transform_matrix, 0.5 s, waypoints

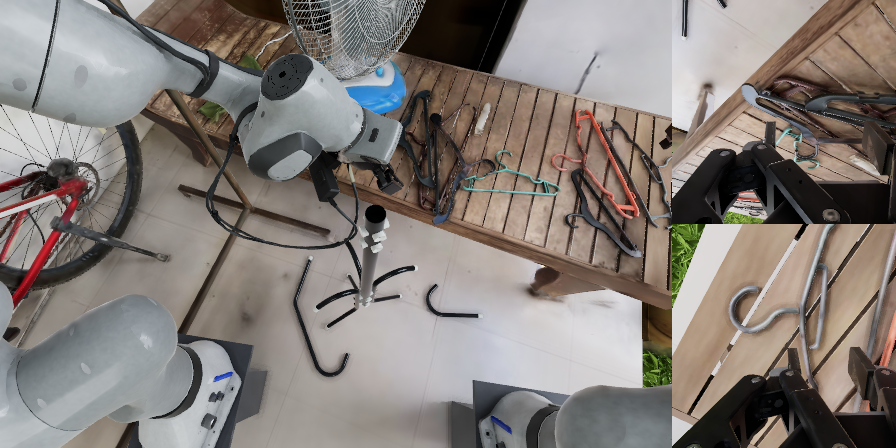R 655 -680 419, 0 1 -100, -29 96 1, 40. L 446 -26 500, 21 -45 -87, 90 43 0, 65. Camera 69 1 1067, 40 12 -91, 15 -99 -6
right matrix: -0.956 -0.294 0.001 0.655 -0.294 0.956 0.012 -0.680 -0.004 0.011 -1.000 0.419; gripper: 0.040
left matrix: -0.369 0.905 0.213 0.446 0.787 0.426 -0.447 -0.026 -0.495 0.003 -0.869 0.500; gripper: 0.065

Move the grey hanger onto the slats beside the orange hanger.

right matrix: -0.956 -0.294 -0.006 0.653 -0.294 0.956 0.008 -0.679 0.003 0.009 -1.000 0.446
left matrix: -0.369 0.905 0.213 0.446 0.786 0.426 -0.447 -0.027 -0.495 0.002 -0.869 0.500
